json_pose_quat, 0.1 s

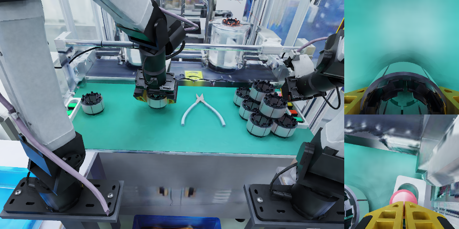R 341 -322 14, 68 6 -73, 16 -98 7, 0. L 293 75 12, 31 -1 -95, -9 -100 -1, 59. Camera -208 29 376, 77 0 -64, 2 -100 2
{"right": {"position": [0.341, -0.322, 0.014], "rotation": [0.003, 0.926, 0.090, 0.367], "gripper": 0.000}, "left": {"position": [0.293, 0.075, 0.012], "rotation": [0.000, 0.986, -0.045, 0.159], "gripper": 0.059}}

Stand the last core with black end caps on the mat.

{"right": {"position": [0.339, -0.321, 0.010], "rotation": [0.002, 0.930, 0.088, 0.358]}, "left": {"position": [0.288, 0.076, 0.000], "rotation": [0.002, 0.989, -0.050, 0.141], "gripper": 0.018}}
